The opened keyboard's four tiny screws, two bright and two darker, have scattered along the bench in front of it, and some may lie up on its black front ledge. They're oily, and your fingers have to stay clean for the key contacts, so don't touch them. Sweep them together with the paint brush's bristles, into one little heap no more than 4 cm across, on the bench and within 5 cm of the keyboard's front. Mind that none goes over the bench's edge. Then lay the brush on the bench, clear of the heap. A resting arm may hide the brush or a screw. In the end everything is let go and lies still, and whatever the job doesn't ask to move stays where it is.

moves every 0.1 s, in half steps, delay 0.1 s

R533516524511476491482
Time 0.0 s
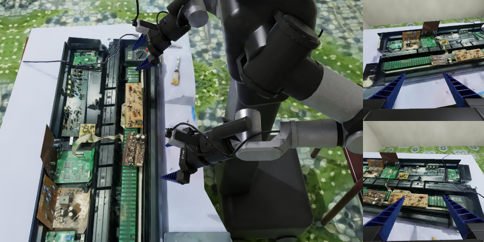C555 R456751489422560482481504598104e574703512 L486750385420560509510498599103e604685376

R567532550521452483482
R578538573529446482472
R580540569527446480480
R576542569527446480470
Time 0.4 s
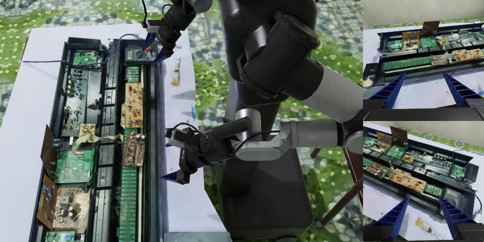C555 R469757498438572468449495586074e573691536 L486750385420560509510498599103e604685376

R572544571527446482478
R566550568525446480479
R564558568525446478488
R550564569525446480493
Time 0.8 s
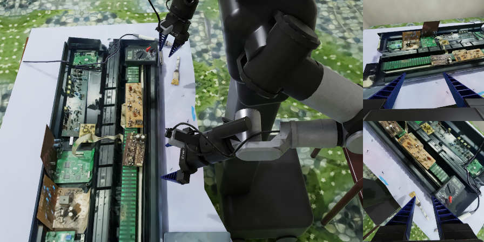C555 R484767511465586462418491556041e562673556 L486750385420560509510498599103e604685376

R542572571525448480500
R536576572525448480500
R532578570525446480500e414508505
R517546543515470489500e440498504
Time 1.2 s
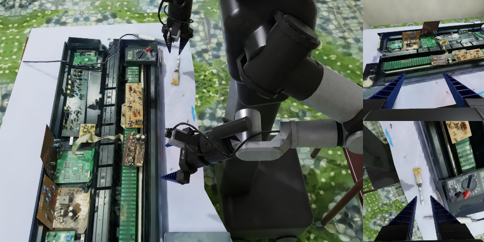C555 R493782525492595470401497517037e548671560 L486750385420560509510498599103e604685376

R503512516506494496500
hold
hold
hold
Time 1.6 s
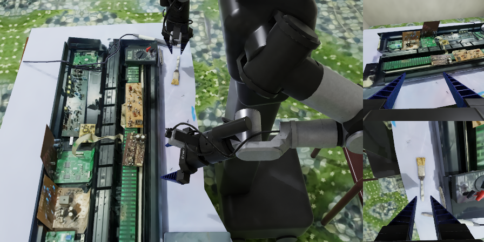C555 R494785529498597475400500509037e541671561 L486750385420560509510498599103e604685376

hold
R503520486498498500487
R501536476498498500487
R504544474500498500492
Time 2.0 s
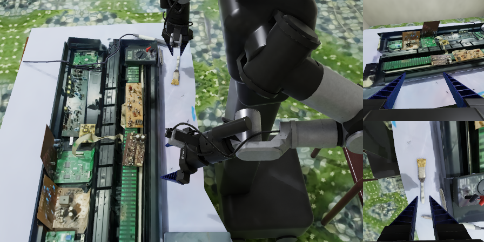C555 R494788527498597474400500508028e541673560 L486750385420560509510498599103e604685376

R501544476e475522488
R503536482e468510494
R500528496
R500524500
